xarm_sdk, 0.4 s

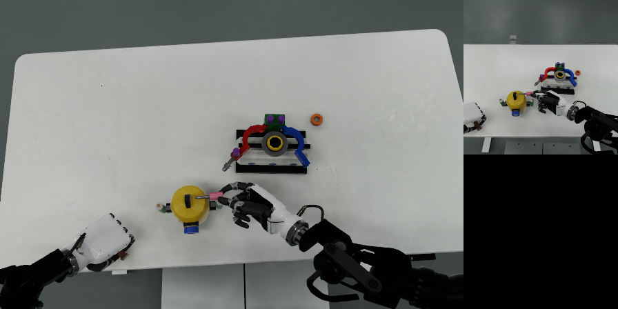R 329 52 140, 31 89 34, 69 4 -72, 14, tips -41 131 186, -46 167 205, -49 122 152, -69 128 142, -89 134 133. L 225 272 19, -21 -20 -96, 71 -70 -1, 14, tips 37 103 197, 41 153 209, 44 111 155, 65 115 148, 87 119 142. Camera 158 27 959, 30 0 -95, 0 -100 0
right.set_servo_cartesian([328.7, 52.3, 140.4, -64.6, -37.1, -35.1])
right.set_gripper_position(127)
right.move_thumb(-41.2, 130.5, 185.6)
right.move_index(-45.6, 167.2, 204.6)
right.move_middle(-49.3, 121.8, 151.5)
right.move_ring(-68.9, 128.0, 141.7)
right.move_little(-88.7, 134.4, 132.8)
left.set_servo_cartesian([225.2, 271.8, 19.5, -179.4, 17.0, 45.6])
left.set_gripper_position(115)
left.move_thumb(37.5, 102.8, 197.1)
left.move_index(40.5, 153.3, 209.5)
left.move_middle(43.8, 111.4, 154.9)
left.move_ring(65.5, 115.3, 148.4)
left.move_little(87.0, 118.6, 142.2)

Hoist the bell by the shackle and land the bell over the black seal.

right.set_servo_cartesian([328.7, 52.3, 140.3, -64.7, -37.0, -35.1])
right.set_gripper_position(0)
right.move_index(-45.7, 166.4, 204.5)
right.move_middle(-49.2, 121.8, 151.4)
right.move_ring(-68.9, 128.0, 141.6)
right.move_little(-88.7, 134.4, 132.7)
left.set_servo_cartesian([228.3, 272.7, 46.7, -179.8, 16.7, 45.7])
left.set_gripper_position(0)
